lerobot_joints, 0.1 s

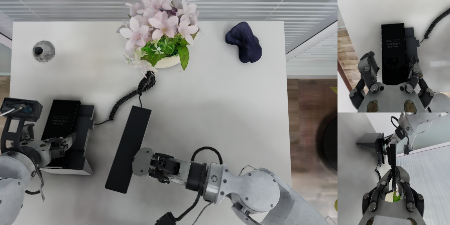R joints -75 -51 43 -110 -139 -12 -26, 302 62 174, 21 97 -14, 32 6 95, 9. L joints 85 -36 -65 -121 42 33 -62, 356 280 81, 42 -4 -91, -8 -100 0, 90. Camera 363 4 700, 8 -2 -100, 1 -100 2
{"right_j1.pos": -75.2, "right_j2.pos": -51.5, "right_j3.pos": 43.1, "right_j4.pos": -109.7, "right_j5.pos": -138.9, "right_j6.pos": -11.5, "right_j7.pos": -25.8, "right_grip.pos": 8, "left_j1.pos": 84.8, "left_j2.pos": -36.5, "left_j3.pos": -65.2, "left_j4.pos": -121.4, "left_j5.pos": 41.9, "left_j6.pos": 33.4, "left_j7.pos": -62.0, "left_grip.pos": 75}

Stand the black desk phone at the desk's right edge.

{"right_j1.pos": -75.2, "right_j2.pos": -51.5, "right_j3.pos": 43.1, "right_j4.pos": -109.7, "right_j5.pos": -138.9, "right_j6.pos": -11.5, "right_j7.pos": -25.8, "right_grip.pos": 0, "left_j1.pos": 85.8, "left_j2.pos": -36.4, "left_j3.pos": -65.3, "left_j4.pos": -121.6, "left_j5.pos": 41.9, "left_j6.pos": 33.4, "left_j7.pos": -61.1, "left_grip.pos": 75}
